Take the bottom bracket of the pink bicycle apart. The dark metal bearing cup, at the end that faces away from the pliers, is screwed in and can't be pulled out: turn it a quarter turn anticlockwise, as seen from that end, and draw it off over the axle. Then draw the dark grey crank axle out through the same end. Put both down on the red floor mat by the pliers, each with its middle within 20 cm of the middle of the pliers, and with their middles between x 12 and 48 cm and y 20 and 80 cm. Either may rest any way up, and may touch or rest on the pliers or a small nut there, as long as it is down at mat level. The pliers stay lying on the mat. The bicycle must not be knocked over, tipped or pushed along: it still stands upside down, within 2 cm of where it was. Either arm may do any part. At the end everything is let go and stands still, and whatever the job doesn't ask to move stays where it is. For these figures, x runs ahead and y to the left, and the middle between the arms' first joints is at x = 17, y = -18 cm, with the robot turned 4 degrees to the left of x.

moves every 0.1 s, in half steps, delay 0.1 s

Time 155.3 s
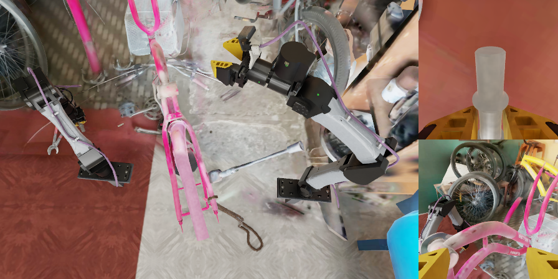C567 R507629368413502549549500587059 L344797400497600505587500549016

L520536464486498490490
L518532464486498490490
L520530464486498490490
L522532462486498488490
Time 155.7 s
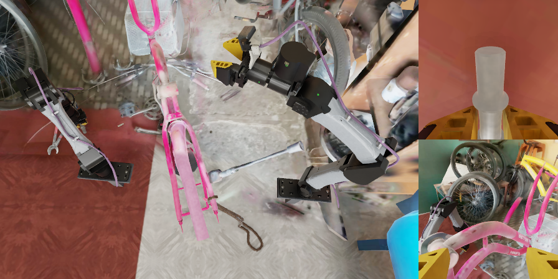C567 R507629368413502549549500587059 L343801400497600505587500549016

L523530459484496489490
L523526459484496489490
L523520459484496489490
L523516459486496488490
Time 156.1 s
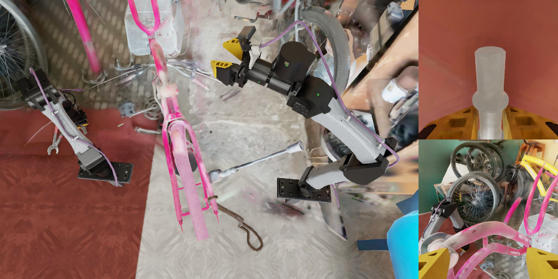C567 R507629368413502549549500587059 L343803400497600505587500549016

L523514459486496488490
L525516459484496489490
L527516457483496487490
L526514461486498488490
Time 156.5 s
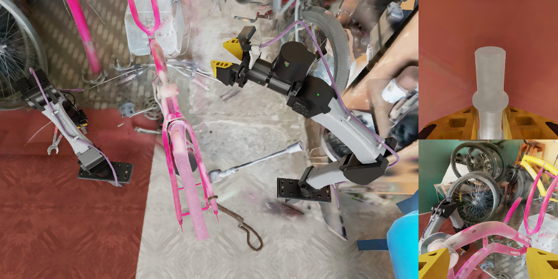C567 R507629368413502549549500587059 L343803400497600506587500549016

L522510466486498490490
L521504470488498490490
L518502476490498492490
L515502483493500493490
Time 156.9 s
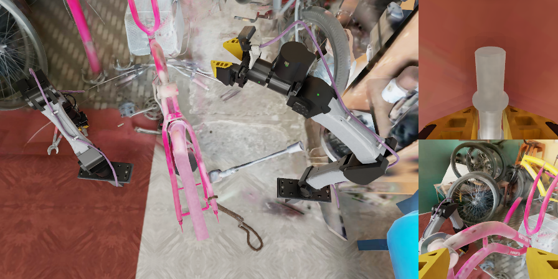C567 R507629368413502549549500587059 L344804398499600502587500550016

L510502488
L505502495
hold
hold
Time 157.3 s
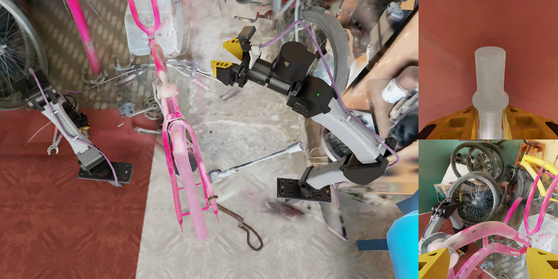C567 R507629368413502549549500587059 L346805396502600499587499550016

hold
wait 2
L500500502502500502537
L500500502502500502537
L500500502502500502528
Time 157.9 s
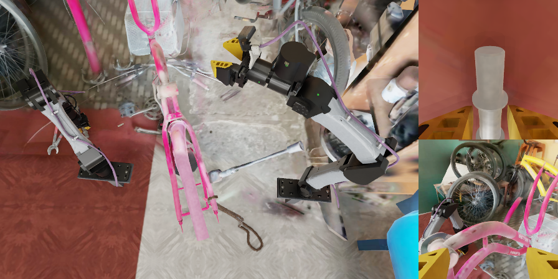C567 R507629368413502549549500587059 L346805396502600499587499550037

hold
hold
hold
L495450505
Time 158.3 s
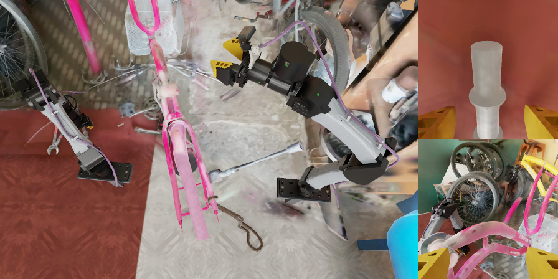C567 R507629368413502549549500587059 L346805395502600498587499550051

L493400507
L492352510
L488320514
L495318505
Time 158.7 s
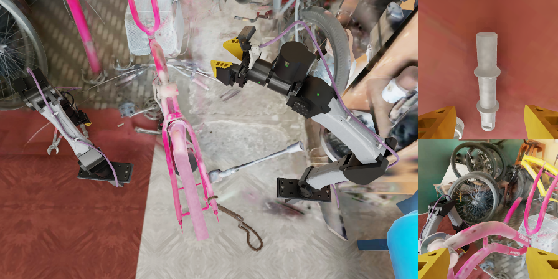C567 R507629368413502549549500587059 L346793396501600500587499550051

L506330491495500497500
L510384488491500494500
L510430488493500493500
L510466488493500495500
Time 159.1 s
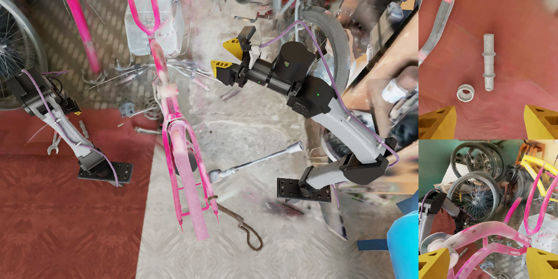C567 R507629368413502549549500587059 L344772398499600502587500550051

L508478488495500495500
L503478495
L500478500
L496478503
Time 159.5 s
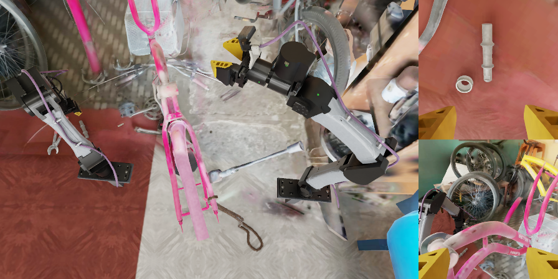C567 R507629368413502549549500587059 L346771395502600498587499550051

L493478507
L493482507
L495488507
L496496503
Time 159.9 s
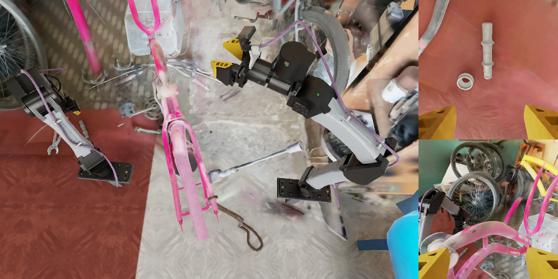C567 R507629368413502549549500587059 L346768396502600499587499550051

hold
hold
hold
hold
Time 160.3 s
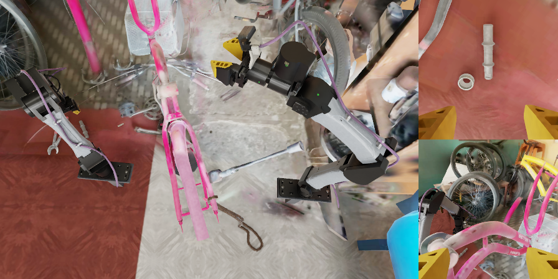C567 R507629368413502549549500587059 L345768396502600499587499550051

hold
hold
hold
hold
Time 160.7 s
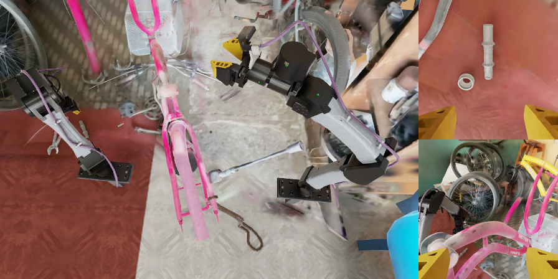C567 R507629368413502549549500587059 L345768396502600499587499550051

hold
hold
hold
hold
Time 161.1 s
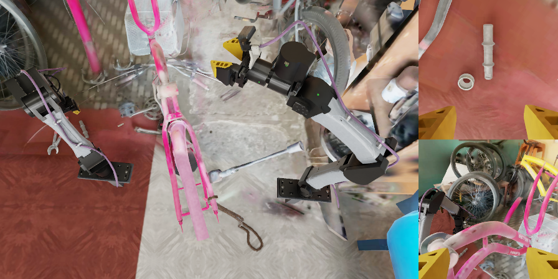C567 R507629368413502549549500587059 L345768396502600499587499550051

done
